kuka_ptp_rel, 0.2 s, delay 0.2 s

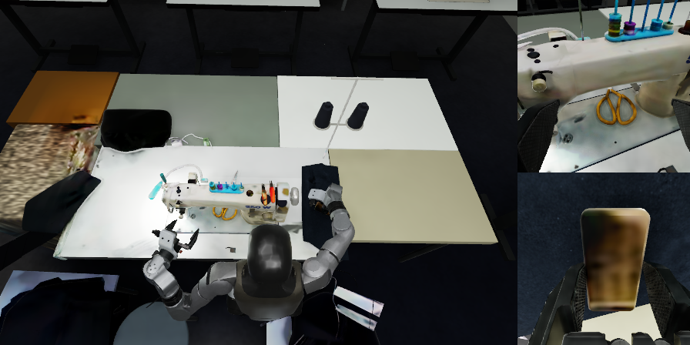R joints -78 -53 87 44 23 28 65, 327 -264 42, -1 -3 -100, 92 -38 0, 41. L joints 19 42 93 -41 -47 73 -72, 161 284 260, 90 -35 -27, -35 -93 3, 82. Camera -112 42 1145, 49 0 -87, 2 -100 2

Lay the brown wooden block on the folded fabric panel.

R: PTP_REL {A1 0.67, A2 1.42, A3 0.03, A4 2.67, A5 -0.03, A6 -1.50, A7 -0.13}
R: GRIP(19.9)
